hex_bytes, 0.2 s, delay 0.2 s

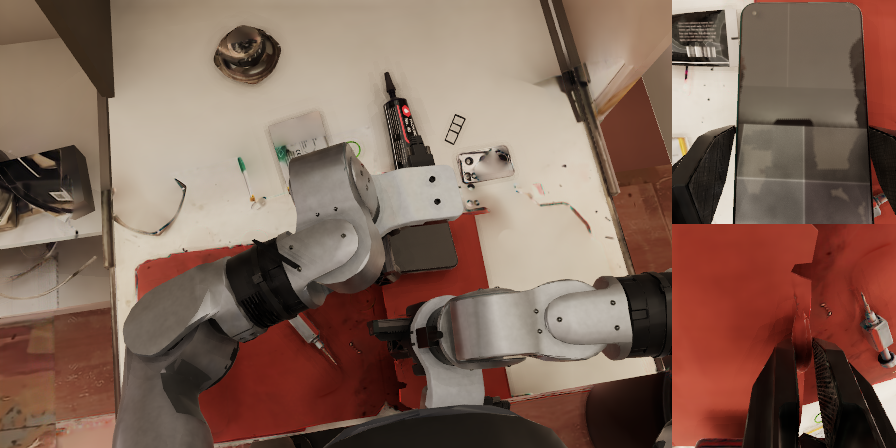R 64 633 83, -32 95 5, -94 -31 -11, 9. L 49 612 185, 30 95 6, 18 0 -98, 73. Camera 688, 0 95 31, 100 0 0

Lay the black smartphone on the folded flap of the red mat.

800800800800800800FFF81D8288377EE7E184C9B9
